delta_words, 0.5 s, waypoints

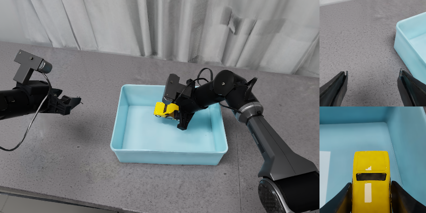R 36 551 425, -57 77 30, 22 -20 95, 44. L -250 454 396, 35 65 67, 89 0 -46, 59. Camera 636, 0 78 62, 100 0 0

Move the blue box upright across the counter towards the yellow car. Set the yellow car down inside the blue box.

R down 52 near 16 tipnear 7 ccw 2 tipright 3 close 10 L right 25 up 10 tipaway 1 cw 7 tipleft 2 open 1
